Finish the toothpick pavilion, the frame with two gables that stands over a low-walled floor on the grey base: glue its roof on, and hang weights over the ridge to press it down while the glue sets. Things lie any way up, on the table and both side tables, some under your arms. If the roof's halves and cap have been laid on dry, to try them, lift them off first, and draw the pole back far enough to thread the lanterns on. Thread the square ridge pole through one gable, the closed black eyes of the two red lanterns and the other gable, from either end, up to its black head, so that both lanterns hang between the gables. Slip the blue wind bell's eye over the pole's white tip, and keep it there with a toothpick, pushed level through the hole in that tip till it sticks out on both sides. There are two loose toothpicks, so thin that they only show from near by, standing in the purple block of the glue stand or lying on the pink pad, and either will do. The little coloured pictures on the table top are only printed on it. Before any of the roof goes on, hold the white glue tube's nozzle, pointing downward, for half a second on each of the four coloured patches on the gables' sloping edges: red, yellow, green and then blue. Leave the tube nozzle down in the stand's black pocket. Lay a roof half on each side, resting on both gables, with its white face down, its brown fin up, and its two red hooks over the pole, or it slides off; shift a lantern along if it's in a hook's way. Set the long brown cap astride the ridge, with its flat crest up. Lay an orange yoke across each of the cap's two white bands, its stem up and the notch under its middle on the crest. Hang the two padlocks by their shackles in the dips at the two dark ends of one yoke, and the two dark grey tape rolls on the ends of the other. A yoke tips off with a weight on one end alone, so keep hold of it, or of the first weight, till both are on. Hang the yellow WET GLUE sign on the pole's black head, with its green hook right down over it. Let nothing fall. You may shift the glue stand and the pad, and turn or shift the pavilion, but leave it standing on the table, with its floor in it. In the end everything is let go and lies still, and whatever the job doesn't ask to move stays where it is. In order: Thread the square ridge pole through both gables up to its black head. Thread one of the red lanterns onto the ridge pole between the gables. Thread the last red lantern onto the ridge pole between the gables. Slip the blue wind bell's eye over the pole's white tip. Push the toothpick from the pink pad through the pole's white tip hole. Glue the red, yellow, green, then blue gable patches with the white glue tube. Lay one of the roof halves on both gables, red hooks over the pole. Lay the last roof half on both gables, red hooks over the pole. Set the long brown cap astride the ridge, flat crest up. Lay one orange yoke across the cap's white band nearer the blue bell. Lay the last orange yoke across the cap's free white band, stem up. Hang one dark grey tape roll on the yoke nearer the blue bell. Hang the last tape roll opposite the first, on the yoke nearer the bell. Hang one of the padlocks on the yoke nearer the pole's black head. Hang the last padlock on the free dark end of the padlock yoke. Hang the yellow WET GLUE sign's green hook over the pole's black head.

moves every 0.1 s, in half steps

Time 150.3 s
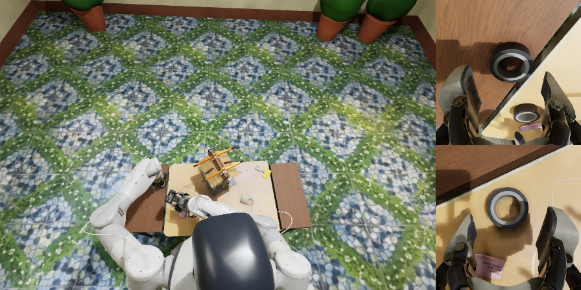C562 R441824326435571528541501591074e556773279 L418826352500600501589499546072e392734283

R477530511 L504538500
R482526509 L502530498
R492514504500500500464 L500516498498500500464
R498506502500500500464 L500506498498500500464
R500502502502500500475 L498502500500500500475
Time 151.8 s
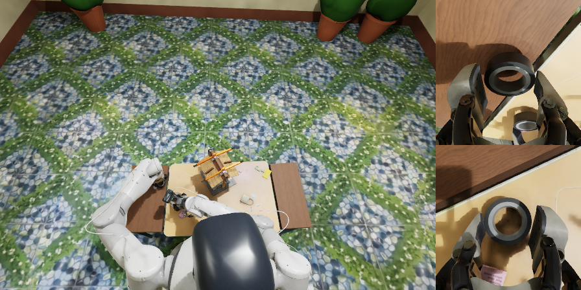C562 R440823326437572529542500591053e554772280 L419825352500600502589499545056e392734282

R553420481506512494490 L552420503538524496490
R582420466506514492490 L580416496548532491490
R594414457508516494490 L588418493553536489490
R606422462512510499490e597510477 L590420491555538489490
R610430464512502505490e610506466 L585422487553538489490
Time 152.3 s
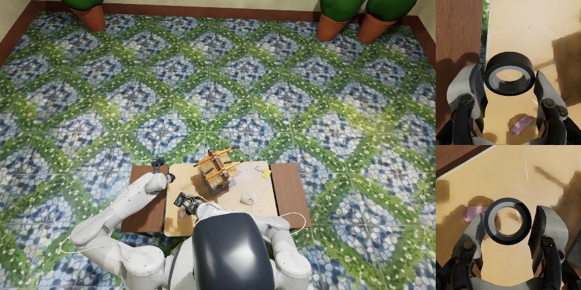C562 R464805318445573541552491585053e575773277 L437804354514588545597478513056e380728267

R623446475511498511490 L577430488551538489490
R627450483515492517490 L566436492551538489490e477484447
R634458493517488521490 L556444493551540487490e481482451
R636464495515484523490 L548450493549540485490
R639470511509490524490 L536460494545540486490
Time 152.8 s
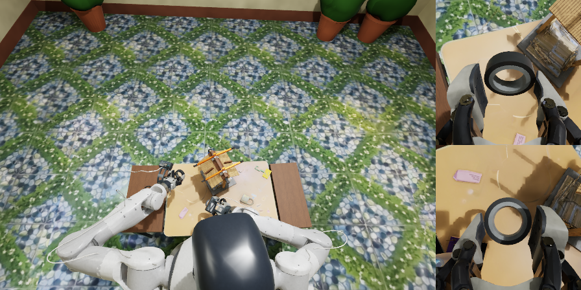C562 R496794315428556542544490589053e613761260 L454787354545555570589472464056e375724256

R639474521505494522490e615394408 L530466496545540486490
R638478539497504520490e582400425 L516476501543540486490
R635484553485514521490 L512480501543542484490
R632488573475524517490 L508480508543542484490
R627490581469528516490 L510482507541542484490
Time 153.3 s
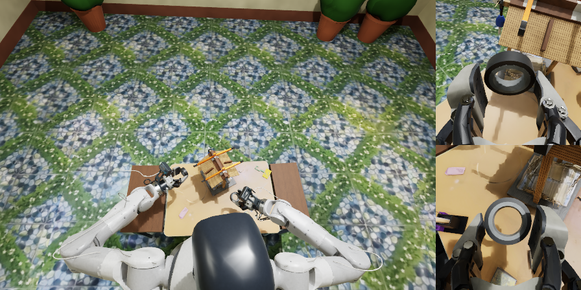C562 R528789325421546541552513584053e631740246 L460778353578517560562485423055e376728256

R615486592463534514490 L515480513539538486490
R611486598457538512490 L517480517537534486490
R596484601455538514490 L523486521524520491490
R588484605455538516490 L525496525508504496490
R570478610457536522490 L521496511
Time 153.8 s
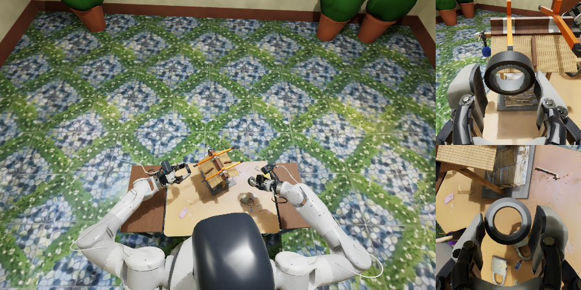C562 R552788348428554544569552550053e629740250 L466775357590499545544498410055e383738264

R560476615457534528490 L508498504
R534470618462528538490
R515468621466526546490e435562586
R480464617477520555490e421564586
R456462611485514563490
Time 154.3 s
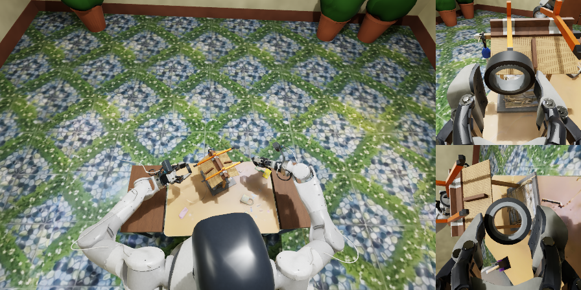C562 R554781375418537544547587516053e615753269 L466775357590499545545498410055e383738264

R437466602493510564490
R429466598498508566490
R428470580499506558490
R432474568499506550490
R450484533500504528490
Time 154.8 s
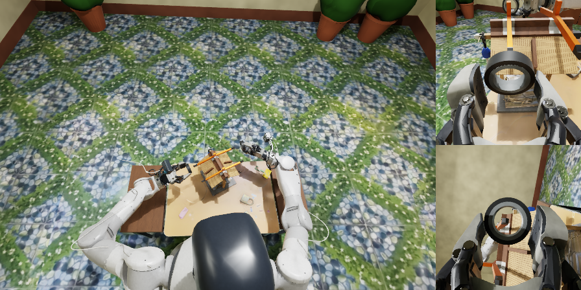C562 R537774394413494548501599513053e591759287 L466775357590499545544498410055e383738264

R462494504499502510490
R486496495
R492500496
hold
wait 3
R492498494 L510502503502500502490
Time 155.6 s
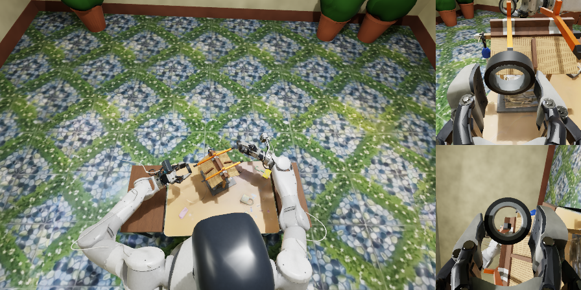C562 R533774394413492549498599513053e589761287 L466775357589499545545498411055e383738264

R481498489502502502490 L518502507502498506490
R475502483 L525502511
R473506481 L527498511
R473502481 L529498512
R471502482 L525500513
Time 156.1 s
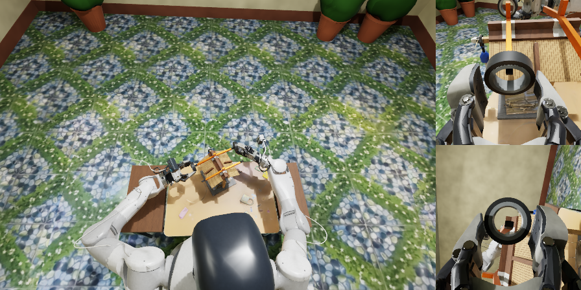C562 R528773391414491550497599514053e590764283 L473775360589501545545500411055e385741267

R475506485 L521504511
R479512487 L515508509
R488516493 L506512506
R492516494 L500516502
R498512498 L498510500
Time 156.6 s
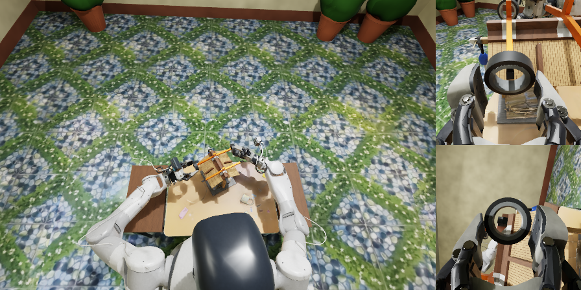C562 R525776389414491550498599514053e589765282 L475777362589500545545500411055e388743268

R498506498 L500504500
R498502498 L500502498
R498502496
R498502496
R498502498
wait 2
R498500498
R498500498
R498500498
hold
R496502496
R494502496
R494502496500500500522 L500500500500500500519
R496502498500500500522 L500502500500500500519
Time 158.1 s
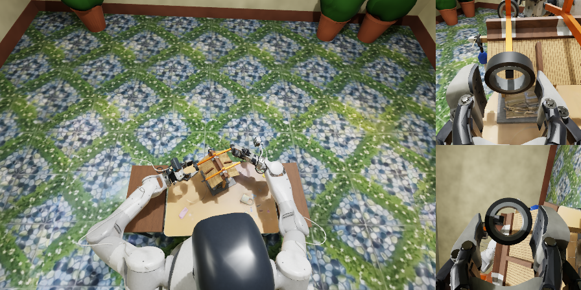C562 R524776389414491550498599514064e589766281 L475778361589500545545500411063e388743268

R498502498500500500517 L500502500500500500515
hold
hold
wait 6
R519502487 L479500491
R541504476 L457500480
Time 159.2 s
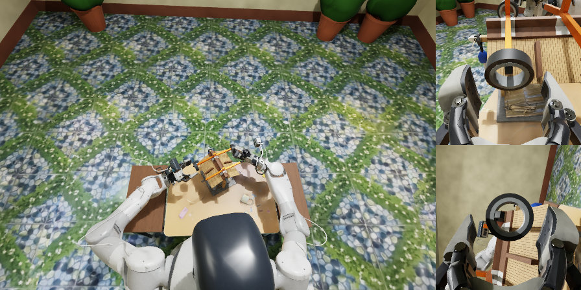C562 R526777387414491550498599514074e592766280 L473778360589500545545500411072e387742267

R558498467501500488500 L454500458500498500500
R562490461505498476500 L465498444500500496500
R556468459514494457500 L503498410497502488500
R546460461517494441500 L534498386497500484500
R538450460519492437500 L559496365495502480500
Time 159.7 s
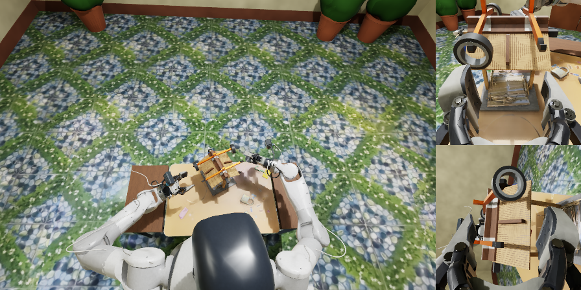C562 R540773378414519547532592521074e609760271 L471777341588493547546496411072e380737257

R534448458519490437500 L563494362495502480500
R531472446517484439500e547452481 L571480372495502480522
R527488436517478439500e539460482 L580468382495502480522e502516456
R522520421513470443500 L593444405499502484514e508526466
R517538409509464445500 L602428430501500484500
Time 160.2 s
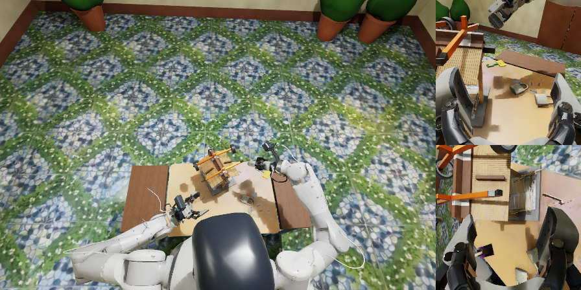C562 R547773361427557537568560542074e621748266 L491770313586481547545488411093e380740247

R509572399503460450500 L600416453503500486500
R500584396502458458500 L592422463501500488500
R498596396500458462500 L565440476502500492500
R496604398498460462500 L541460486
R497610406506460464500 L518482495
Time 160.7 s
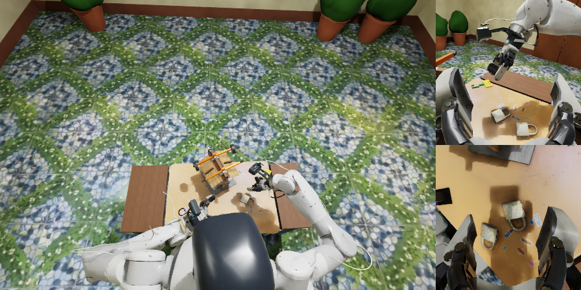C562 R548796337444582516565531569074e624746260 L508756307585475547545487412093e385748247

R497616412512458467500 L508490498
R503612442523464475500
R502602470533468482500
R505572484525480489500
R501548484514488495500e499514478
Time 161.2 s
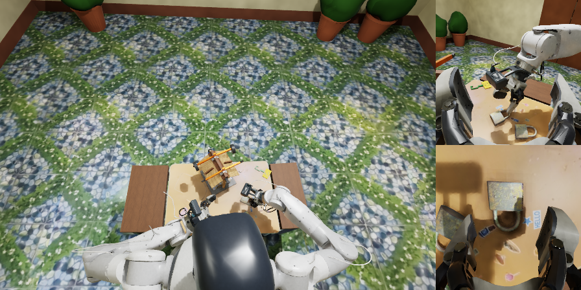C562 R549819328456587522548502588074e625747254 L508756306585475547545487412093e385748247

R502520496508494498500e497512486
R500506496
hold
hold
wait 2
R494512504500502500500
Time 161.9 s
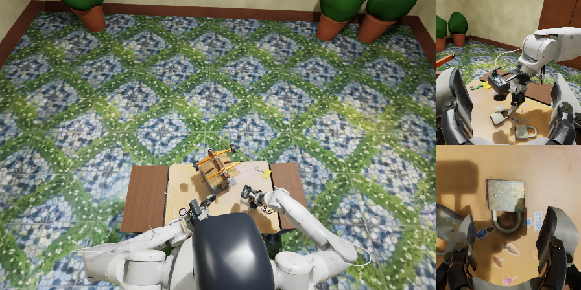C562 R549820327456587523546500589074e625749253 L509755306585475547545487411093e385748247

R486524507
R478534507498504500500
R476538507498506500500
R480534505
R484528505498504500500
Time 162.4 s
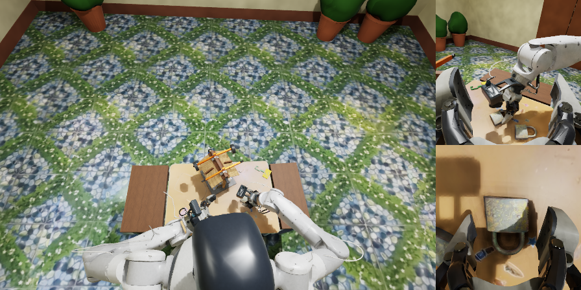C562 R544828330457587525549500587074e621754255 L509755306585475547545487411093e385748247

R492514504500502500460
R498506500500500500460
R502502498500500500472
R502502498500500500479
R502504498500500500479
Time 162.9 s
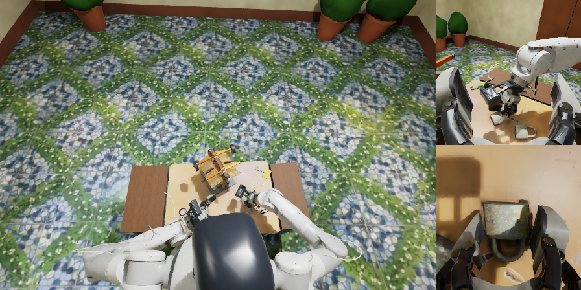C562 R543829330457587525549499587056e620756256 L509755306585475547545487411093e385748247

R502504500498500500479
hold
hold
hold
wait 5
R502480498
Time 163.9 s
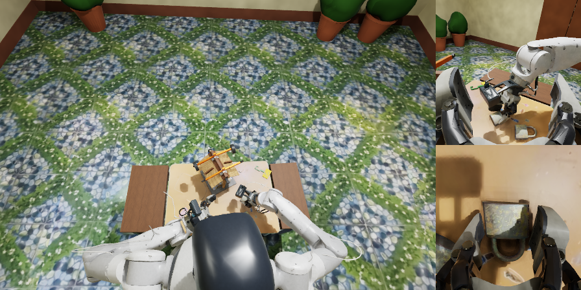C562 R544828329457587524549500587056e621755255 L509755306585475547545487411093e385748247

R502456498
R494424498495508518490
R488406497488518535490
R492404492482524543490
R487406487479524549490
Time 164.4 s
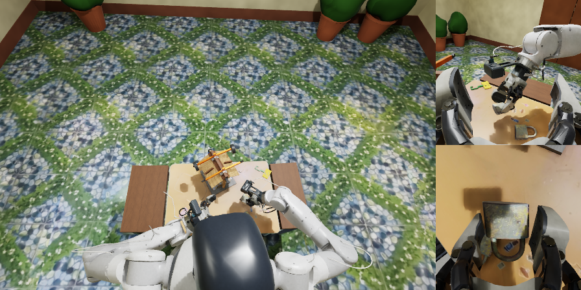C562 R541811327441578521556521580056e625749252 L509755306585475547545487411093e385748247

R485404487475526547490
R483400485470526546490
R473386485466526542490
R467380488462526536490
R455374490459520526490e496506508
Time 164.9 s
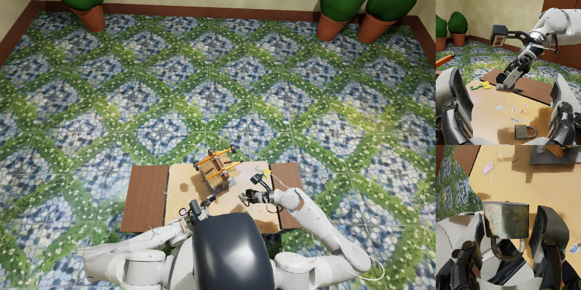C562 R534782322418555516555568548056e630740248 L509755306585475547545487411093e385748247

R450372493459514516490e485526527
R442366495459512514490
R442370497461512512490
R439404491472508509490
R437438481482504505490
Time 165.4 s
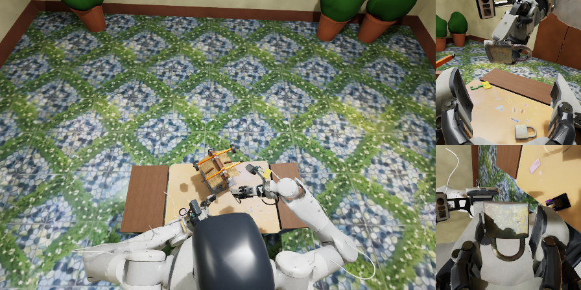C562 R521757319414551507552584515056e625746258 L509755306585475547545487411093e385748247

R449474479492500502490
R461494482
R479502491
R492500494
hold
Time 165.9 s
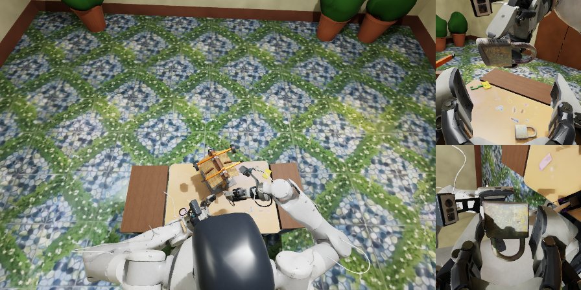C562 R513754316414551506551585512056e622750262 L509755306585475547545487411093e386749248

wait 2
L512496507500502498500
L527492515500504498500
L535490522500506498500
L539488524500506498500
L533490522500504500500
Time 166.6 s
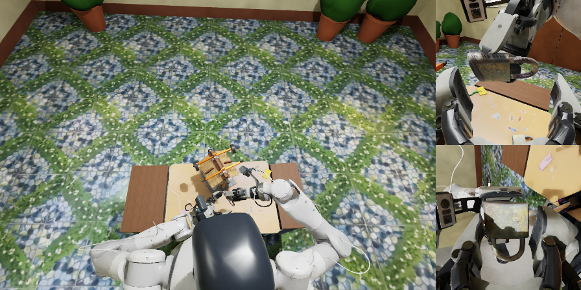C562 R513754316414550506551585512056e622750262 L516753310586474543541486410093e390753251

L527492519500504500500
L515496511500502500464
L504498506500500500464
L500500500498500500475
L502500496498502500480
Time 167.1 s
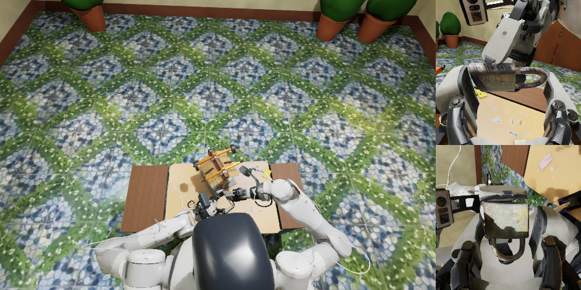C562 R513754316414551506551585512056e622749262 L519752313587474543540486410078e392755254

L502500496500502500480
L502500496500502500480
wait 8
R500500502500500500520
R500500502500500500520
R498500502500500500516
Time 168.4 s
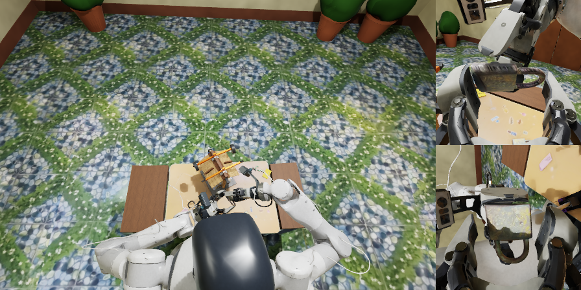C562 R513754316414550506551585513073e622750262 L519753312587474542539485409075e392755254

L500498500500500498484
L500498500500500498484
L500500500500500500484
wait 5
R502500500504498504500
R502502500506496506500
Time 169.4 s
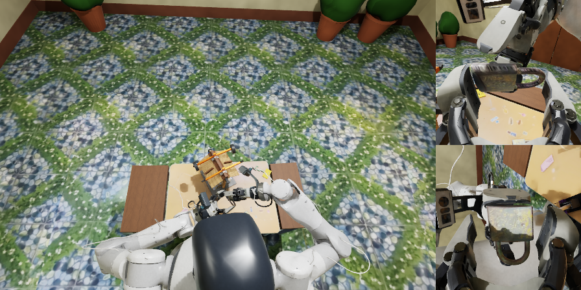C562 R513754316413549506550586514074e622750262 L519752312587474542539485409075e392755254

R504506500506496504500
R504504500506496504500
R502502500504498502461
R502502500500500500461
R502502500500500500474
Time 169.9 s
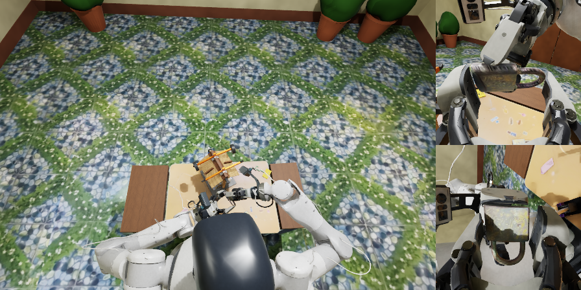C562 R513754316412547506547586519056e622750260 L519752312587474542539485409075e392755254

R502500498500500500481
R500500498500500500481
R500500500500500500481
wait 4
L500500500500500500517
L500500500500500500517
L500500500500500500513
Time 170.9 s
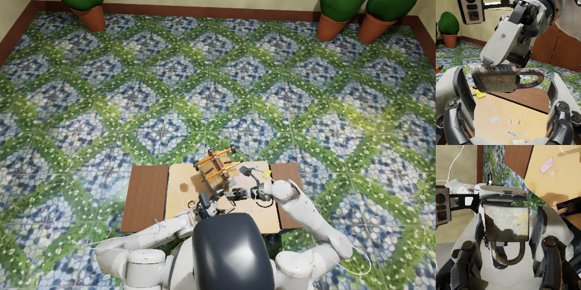C562 R513755316412547506547586519056e622750260 L519752312587474542539485409088e392756254

hold
hold
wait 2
L502502502498494500500
L504504502496490500500
L508506498494488500500
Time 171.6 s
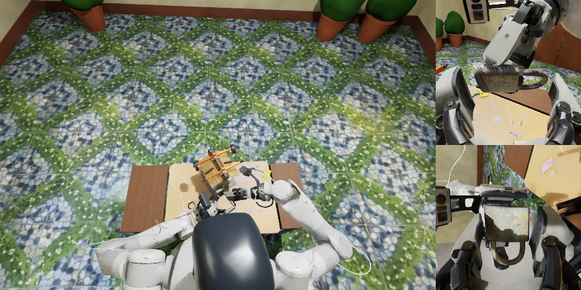C562 R513755316412547506547586519056e622750260 L519753313585475547544485412089e393757253

L508508498494486500500
L508506498496488498500
L508504498496490498500
L506504498496496500468
L504502496498500500468
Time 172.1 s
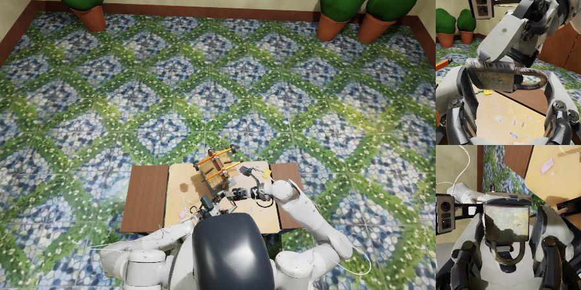C562 R513755316412547506547586519056e622750260 L520754313581476554551482416080e396760250

L500500498500500500478
L500502500500500500478
L500502500500500500478
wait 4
R500500500500500500520
R500500500500500500520
R500502500500500500516
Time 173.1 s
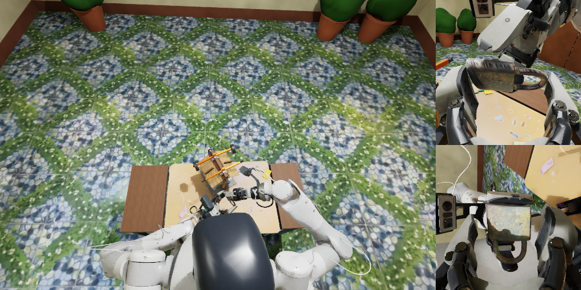C562 R513755316412547506547586519072e622750260 L520754313581476554551482416080e396760250

R502502500
hold
hold
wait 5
R520490499
R540478498
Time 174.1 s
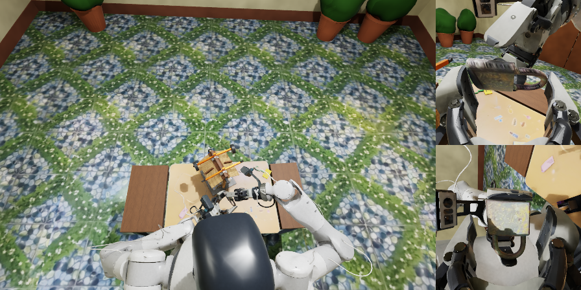C562 R516753315412547505547586519074e624748258 L520754313581476554551482416080e396759250

R546492502486512501500
R542510504472524504500
R530538504458534504500 L474510501492502496490
R518554507452538505500 L448522505486504493490
R512564503448540505500 L409542513477508491490
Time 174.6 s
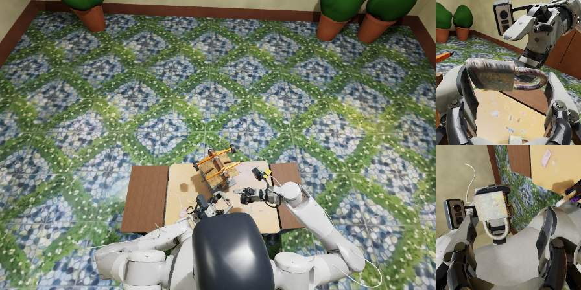C562 R524759317412546513542588479074e628744249 L514756312581476553547473416080e391755248

R512562503448540505500 L383556516471510488490
R512562503450540503500 L369566523463510486490
R512560505450542503500 L371568525457512484490
R512556505452544499500 L394558532451512485490
R512554505454544494500 L414552539445512485490
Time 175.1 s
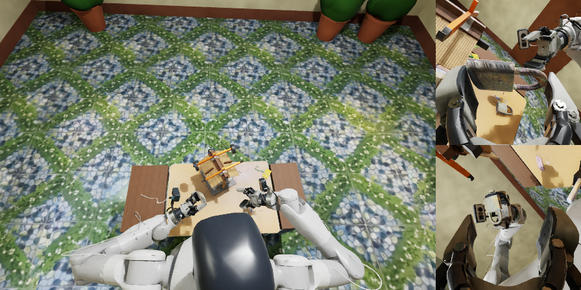C562 R527774319419553525522567429074e627748242 L486771317584483551529434431080e379738246

R510550505456544492500e500498502 L442536539443514483490
R510550507455544490500e505488516 L458530542443514485490
R513550509457544484500 L478520539443516485490
R509544510459544484500 L488516539443516485490e501496522
R507540510459542482500 L494512540443514485490e505504524
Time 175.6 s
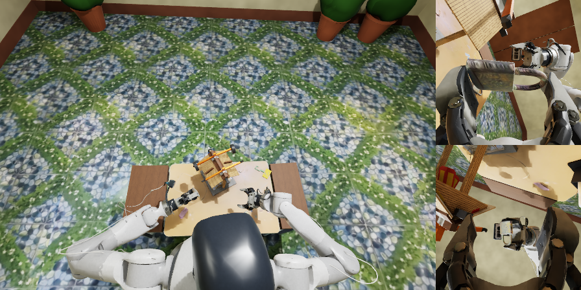C562 R531787321439573530491531405074e625752246 L479778326589497545509404475080e378734252

R509540510459542482500 L496510544443514485490
R510542505463546482500 L500508544449514487490
R514546499463548482500 L504508542453512487490
R515552485465548484500 L514504533472506492490
R519558477467552486500e489504523 L521500527490502497490
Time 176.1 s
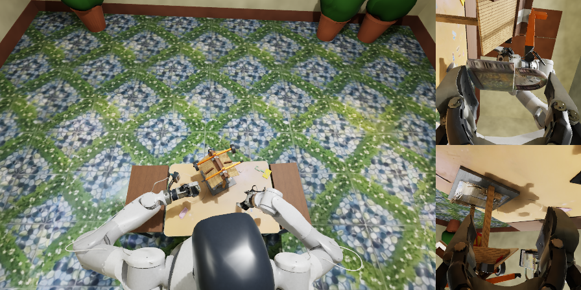C562 R535798321462589525456506411074e617760255 L480780335593503536499401513080e380737258

R525570453473556487500e510490495 L515498515
R539578436479556485500 L502498508
R536578418483552489500 L496500504
R533576414487550491500
R522556433492534494500e516486471
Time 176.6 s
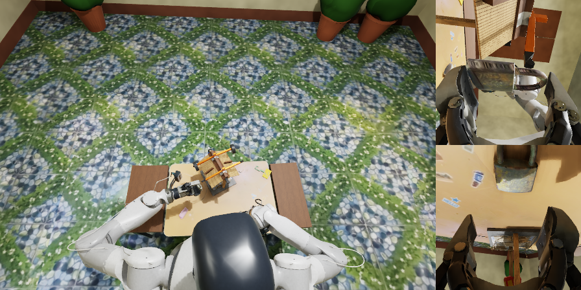C562 R544817306485596524415499447074e620759248 L482780336594503535498401514080e382738260

R511536451492518496500e513484489
R507514480498508496500 L498500502
R500504494
hold
hold
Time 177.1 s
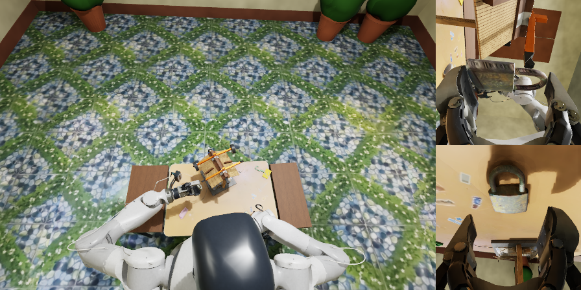C562 R546820302488597523412500452074e621758246 L482780336593503535498401514080e382738260

hold
R494512508500496500500
R489524515500492502500
R489536519
R491542515500496500500
R493536510
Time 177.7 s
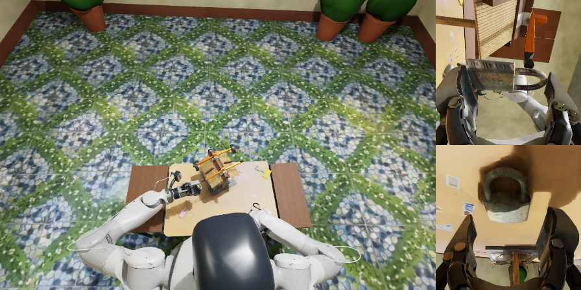C562 R543827305486596522415499448074e618761247 L482780336593503535498401514080e382738260

R496528506e495502512
R498516504500500500461e501498512
R502506502500500498461
R502500502500500500474
R502500500500500500482
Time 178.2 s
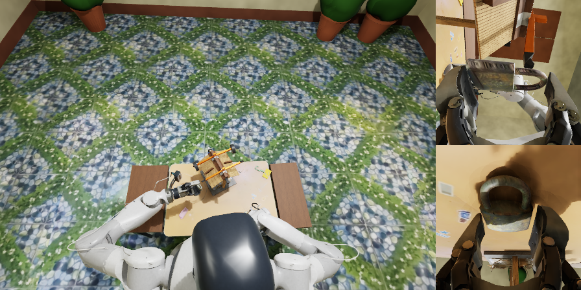C562 R543830305486596522415499448055e618761249 L482780336593503535498401514080e382738260

R502500500500500500482
R500500502500500500482
R500500502
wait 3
R502478502
R502454502500500498490
R519448515507482488490
R535454526515464479490
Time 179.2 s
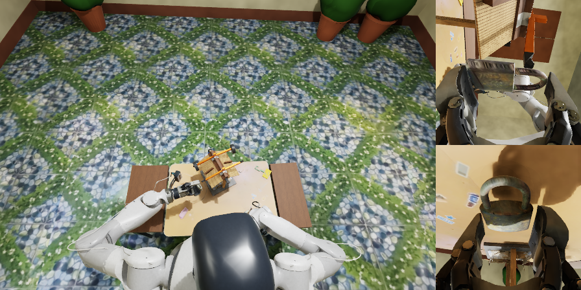C562 R546823307489597523420505441055e620758250 L482780336593503535498401514080e382738260

R554468531516456471490
R560476531516450467490
R560480531516448465490e527452509
R558480529518448467490e528452504
R550482527516446467490
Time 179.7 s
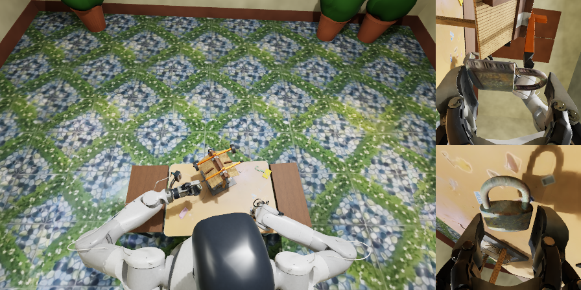C562 R560817315504593536460535415055e626748252 L482780336593503535498401514080e382738260

R543486524514446465490
R531490522512446467490
R525492519510448467490
R515496515508446468490
R507498514506446468490
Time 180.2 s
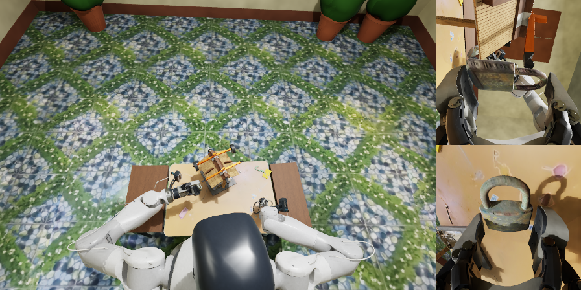C562 R567815320510586549518547414055e628743251 L482780336593503535498401514080e382738260

R501500510504446468490
R497502510504446468490
R493504510504446468490
R488506509502446466490
R489504513502446468490
